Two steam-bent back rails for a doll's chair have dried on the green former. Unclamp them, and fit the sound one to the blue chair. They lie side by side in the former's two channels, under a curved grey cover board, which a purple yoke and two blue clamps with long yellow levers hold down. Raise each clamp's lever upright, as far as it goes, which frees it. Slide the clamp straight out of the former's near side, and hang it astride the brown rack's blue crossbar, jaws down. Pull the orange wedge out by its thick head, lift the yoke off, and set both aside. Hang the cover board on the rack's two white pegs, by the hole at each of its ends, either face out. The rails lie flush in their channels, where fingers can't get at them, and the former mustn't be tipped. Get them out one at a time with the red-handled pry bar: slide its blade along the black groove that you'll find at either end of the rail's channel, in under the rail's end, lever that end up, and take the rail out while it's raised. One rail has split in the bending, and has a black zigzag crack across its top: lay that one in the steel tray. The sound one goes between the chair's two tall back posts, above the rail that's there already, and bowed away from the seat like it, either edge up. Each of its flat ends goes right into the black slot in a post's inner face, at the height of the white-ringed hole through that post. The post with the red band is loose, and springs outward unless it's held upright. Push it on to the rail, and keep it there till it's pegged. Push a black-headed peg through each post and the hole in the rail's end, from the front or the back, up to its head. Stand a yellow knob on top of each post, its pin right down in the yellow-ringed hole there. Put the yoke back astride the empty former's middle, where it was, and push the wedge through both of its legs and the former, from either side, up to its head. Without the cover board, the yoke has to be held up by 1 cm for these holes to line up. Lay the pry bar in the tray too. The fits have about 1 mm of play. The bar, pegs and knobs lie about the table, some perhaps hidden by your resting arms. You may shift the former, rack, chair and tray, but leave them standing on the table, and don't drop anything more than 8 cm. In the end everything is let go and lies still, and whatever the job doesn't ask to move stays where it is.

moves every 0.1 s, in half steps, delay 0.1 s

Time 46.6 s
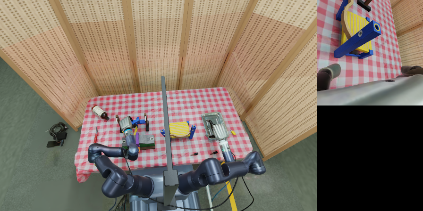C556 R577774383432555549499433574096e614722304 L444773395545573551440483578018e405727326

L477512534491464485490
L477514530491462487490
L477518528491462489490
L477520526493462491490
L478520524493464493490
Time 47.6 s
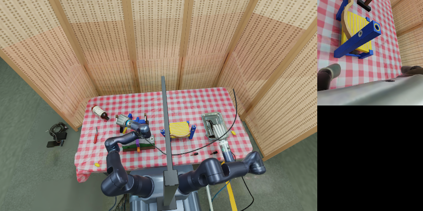C556 R577774383432555549499433574096e614722304 L432780407522575562406499534018e425732336

L499506506500490498490
L502508504498492500490
L498508504498492500490
L498510504498492500490
L498510504498490500490
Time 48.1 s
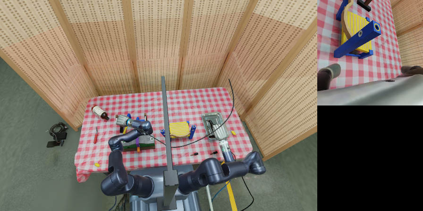C556 R577774383432555549499433574096e614722304 L429782408516576563403500525018e430732337

L500508504498492500490
L504504504
L504502502
L506502501
L504502500
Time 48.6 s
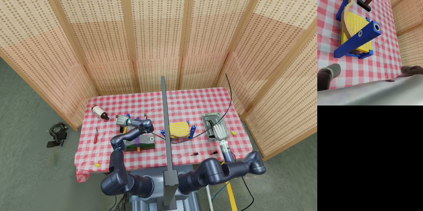C556 R577774383432555549499433574096e614722304 L429783408513577563402500520018e433731338

L504502500
L504500500
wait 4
L502512500
L502522500
L500532500498500500490
L498536500
L498536500
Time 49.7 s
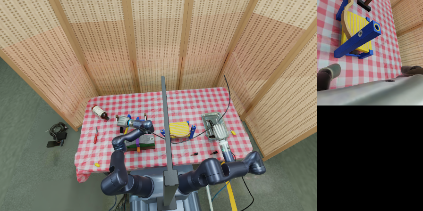C556 R577774383432555549499433574096e614722304 L430788409514577562402501520018e434733338

L498532500
L498524500e508498503
L498514500e503492506
L496510502
L496510504
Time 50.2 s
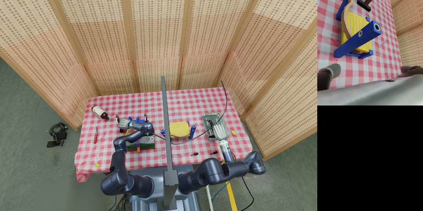C556 R577774383432555549499433574096e614722304 L430795408514577562402501520018e435734337

L498512502
L500512500
L498512500
L496512500
L496508500e505492507
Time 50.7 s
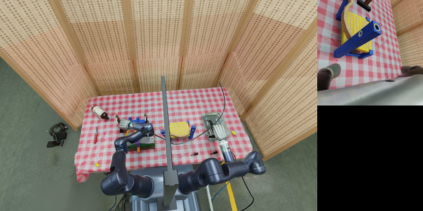C556 R577774383432555549499433574096e614722304 L430798408514577562402501521018e436735337

L496502500500498502522e503490506
L496500500498500502522
L496500500498500500515
L498500500500500500505
L496500500
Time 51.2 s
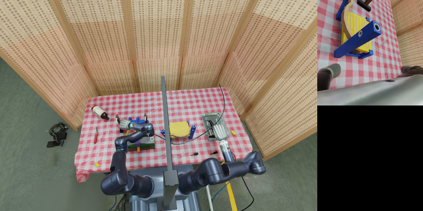C556 R577774383432555549499433574096e614722304 L430798409513577562402501520030e437734337

hold
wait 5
L499480486498502500500
L499458472
L509448489488512501500
L525452507480524500500
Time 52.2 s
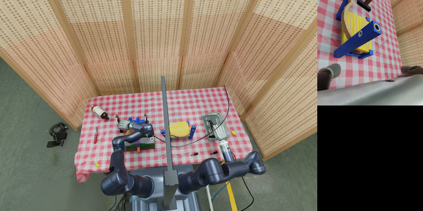C556 R577774383432555549499433574096e614722304 L430793405515579559403501523030e433732338

L536452518480530498500
L537456516480532498500
L533458511480532498500
L530460505482532498500
L526462499484532498500
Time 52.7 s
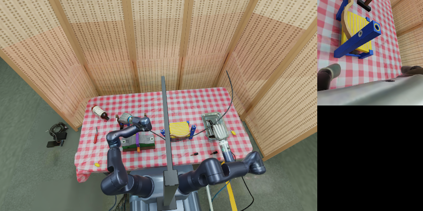C556 R577774383432555549499433574096e614722304 L437783407527590535413507548030e427722341

L521464494484534500500
L513466487484534500500
L510468483484534500500
L506472479486534501500
L504472476488534501500
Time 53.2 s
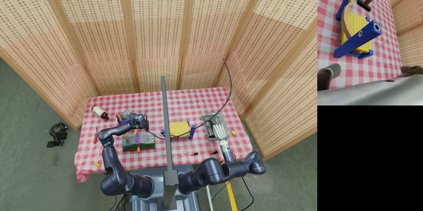C556 R577774383432555549499433574096e614722304 L441776403532594511431516571030e418713340

L501476472488534503500
L497476470490536503500
L495480465492536503500
L491482465492536503500
L490486461492538503500
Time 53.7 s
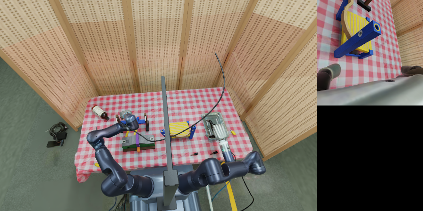C556 R577774383432555549499433574096e614722304 L440770395528595490457522588030e407707334

L488486461494536501500
L486490458496536504500
L484492458498536504500
L484496458500538504500
L484498458502538504500
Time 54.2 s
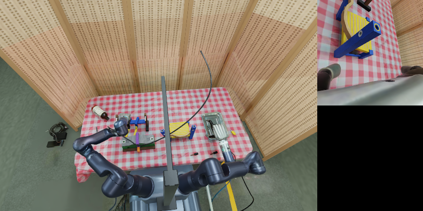C556 R577774383432555549499433574096e614722304 L437769384517596476489526596030e395702322

L484500456502536504500e459474432
L482502456502536504500e463474428
L482508458503538506500
L484510458506536505500
L488512459508536503500
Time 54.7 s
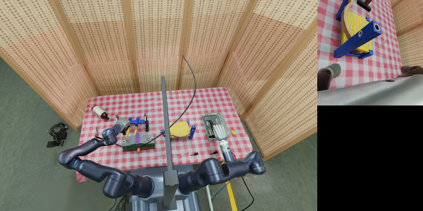C556 R577774383432555549499433574096e614722304 L432770373502597475521524595030e385698305

L488514461508536503500
L490516461510536505500
L492520461510534505500
L496524463512534503500
L497524466512534503500e505464454
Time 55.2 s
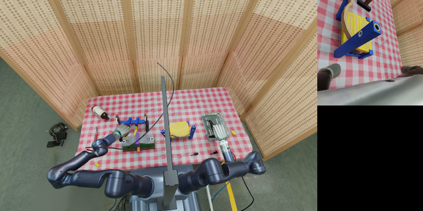C556 R577774383432555549499433574096e614722304 L429774364489598485551519584030e382695286

L501528466514532503500e505462468
L501528470516532504500
L505532472518534506500
L507532475518532506500
L514534477518532504500
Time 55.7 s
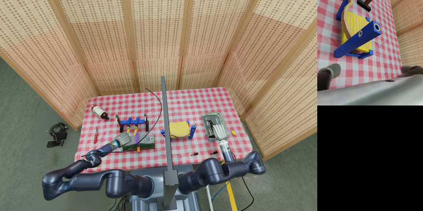C556 R577774383432555549499433574096e614722304 L429782357481598504574511566030e382690279

L518536480520532504500
L526538482522532504500
L530540485522532502500
L533540487524532502500
L537542490526530503500
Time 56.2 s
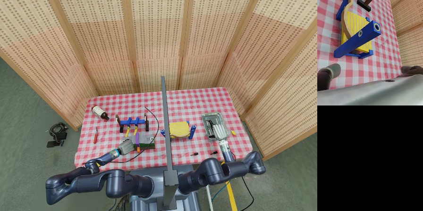C556 R577774383432555549499433574096e614722304 L433791352481594528590505544030e382700277

L545542492526528503500
L547544495524528502500
L532524497514518499500
L530518501512514499500
L532520505516514500500
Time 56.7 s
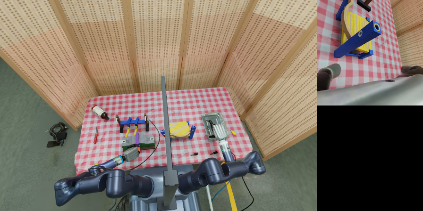C556 R577774383432555549499433574096e614722304 L442801351486586549597501524030e383714277

L532524501514514499500
L526518503512512499500
L522512502510510501500
L520510502508508501500
L516506504506506499500
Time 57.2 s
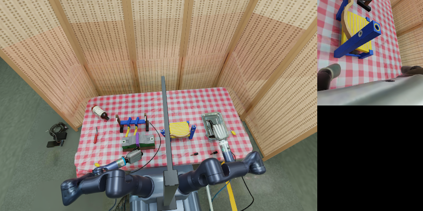C556 R577774383432555549499433574096e614722304 L448806352491580559599500515030e385723278

L514506503506504499500
L514506503506504501500
L514506501504504500500
L512506501504506500500
L508502501
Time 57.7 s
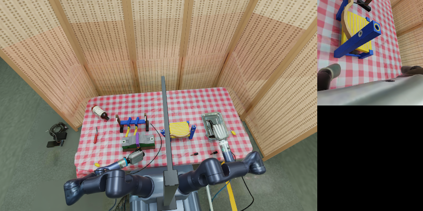C556 R577774383432555549499433574096e614722304 L450808352493577563599500511030e386727279

L504500500e505508494
Le503506492
L500498504
hold
hold
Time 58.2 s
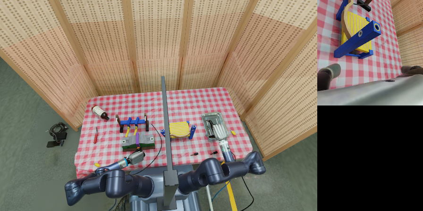C556 R577774383432555549499433574096e614722304 L451808352494577564600500509030e387728279

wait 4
L501512512
L500526524
L499530528
L500526524
L501512514500498498468
L502502504500498498468
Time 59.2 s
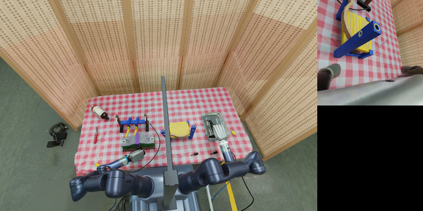C556 R577774383432555549499433574096e614722304 L451814357494577564600500510024e389733283

L502500500500500498487
L500500500500500500487
L500500500500500500487
L501500486
L503502474
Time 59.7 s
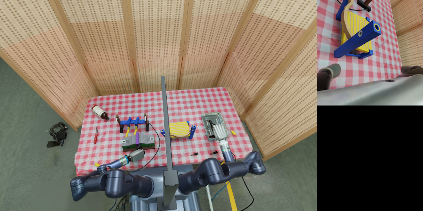C556 R577774383432555549499433574096e614722304 L451814357494576564599499510017e390733282

L505502450
L506502436
L505504430
L505502432
L502502458
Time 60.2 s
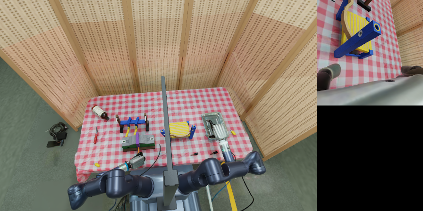C556 R577774383432555549499433574096e614722304 L452814345494576565600499510017e390732274

L502502464e508498465
L502500462e510498461
L502500460
L503500474
L502502478
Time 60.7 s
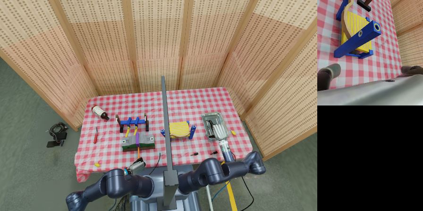C556 R577774383432555549499433574096e614722304 L453814336494576564600499510017e391731265

L500502478
L500502478
L500502482
L502500484
L502500484
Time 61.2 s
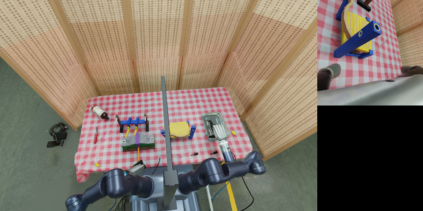C556 R577774383432555549499433574096e614722304 L453814331494576564599499510017e392731262

L500502484
L500502484
L499502490
L499502494
hold
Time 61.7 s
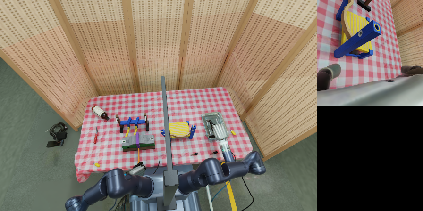C556 R577774383432555549499433574096e614722305 L454814329494576564599499510017e393730260

hold
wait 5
R473490493494492497460 L477494490506492501490
R445482486487486493460 L454486481510484503490
R451484489489486493468 L457490484506484501490
R453486489491484493487 L454490495506484499490
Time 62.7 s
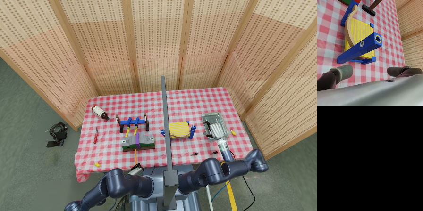C556 R571771381431559542493437577051e615716306 L448813326489574567599500516017e395729255

R441484488489482491494 L444490500508480501490
R429478489487480491500 L436490500508476501490
R456488494490488495500 L460494500506484499490
R460490496493486493500 L457496510504484498490
R444488494491482491500 L444496520504480496490
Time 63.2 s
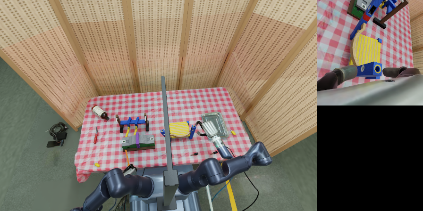C556 R557768379430566527479445580041e615705311 L436811325479570568595499530017e398728249

R428480493491478489500 L429498523504476496490
R458490496495486493500 L458498516502484498490e515510487
R458490498497486494500 L460500518500486498490e513510491
R442490498495480491500 L445504527500482498490
R426484497495476489500 L431506531500478498490
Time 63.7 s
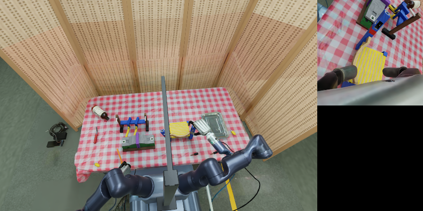C556 R544764377432572512463451579041e612697317 L423811329470570565589496545017e401730247

R430488499495476487500 L434504536500480496490
R430490501497476488500 L434506536498482496490
R432492501497476490500 L434506538496482498490
R430496501499476490500 L436508536496484498490
R430498501501476488500 L434508536496484498490
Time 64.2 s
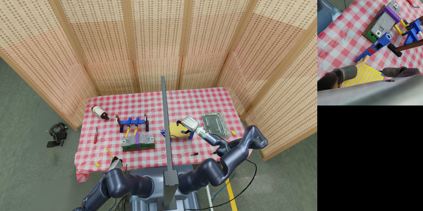C556 R526762377439579496442459570041e606689326 L406813337462573557580495560017e400733250

R429498503501476488500 L432508535496484498490
R429502503501476488500 L434508536494484497490
R429504503501476488500 L432510533494484499490
R430506501501476488500 L432510533494486499490
R428508501503476488500 L435512532494486499490
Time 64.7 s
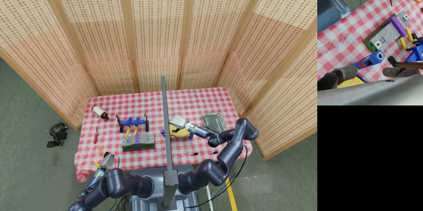C556 R509762378449585485425465556041e596686335 L389816344456576547571497570017e397734257

R426512499503476488500 L439512530494488499490e495512530
R430514499503476488500 L445512527494490499490
R432518499505476488500 L466516519498494500490
R430520499505476486500 L485522513
R430522495505476486500 L495522510500498498490
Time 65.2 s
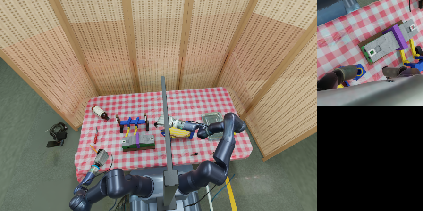C556 R491766379462590479412472539041e584686345 L376820349453579540565500576017e395736264

R432524495507476487500 L501512508500498500521
R432530493505476486500 L503502506500500500521
R432532493505476486500 L502500504500500498514
R434534493507476487500 L500500502500500500505
R435538491507476487500
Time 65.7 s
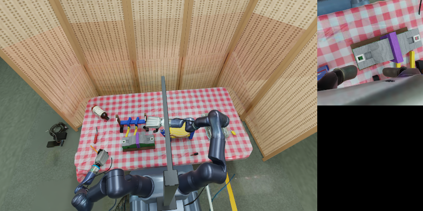C556 R474773378477595477404481520041e567689352 L376822350453579539564500577028e396739266

R437540490507478487500
R459526490507484491500
R459526490507484491500
R454534495505484490500
R451536487505482490500
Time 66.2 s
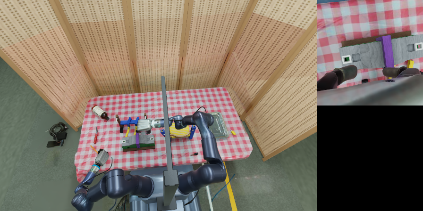C556 R461780378489597479401490505041e550692354 L376822350453579540564500577028e396739266

R461530488505486490500
R477518492503490494500
R481514492502492496500
R482516496502494496500
R481516492502494496500
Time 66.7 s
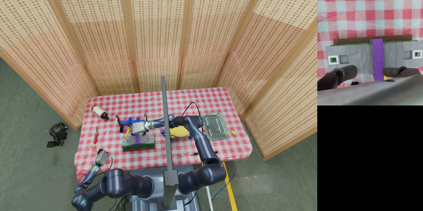C556 R454786376497598481400496495041e538695352 L376822350453579539564500577028e396739266

R486514495502494496500
R488510495500494496500
R490510497
R490510495502496498500
R492510495502496496500
